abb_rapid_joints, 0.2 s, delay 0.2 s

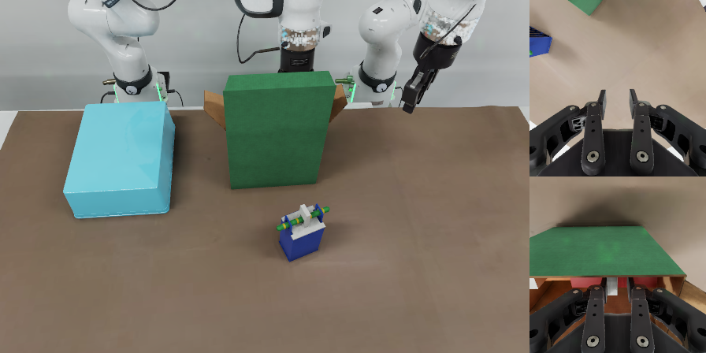R joints -8 9 67 -111 -18 119 -114, 344 82 204, 14 1 -99, -4 100 0, 28. L joints 31 -24 -38 -116 -15 96 131, 453 315 318, 0 0 -100, -76 65 0, 34. Camera 1052 -30 889, -59 4 -81, 4 100 2
T_ROB_R: MoveAbsJ [-7.9,9.2,67.2,-110.8,-17.7,118.6,-114.1], vmax, fine, tool0;
T_ROB_R: g_MoveTo 27.6;
T_ROB_L: MoveAbsJ [31.1,-24.1,-38.2,-115.7,-15.0,96.1,131.2], vmax, fine, tool0;
T_ROB_L: g_MoveTo 33.8;

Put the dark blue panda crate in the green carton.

T_ROB_R: MoveAbsJ [-10.1,1.6,68.3,-104.4,-9.5,109.9,-119.6], vmax, fine, tool0;
T_ROB_R: g_MoveTo 26.7;
T_ROB_L: g_MoveTo 34.1;
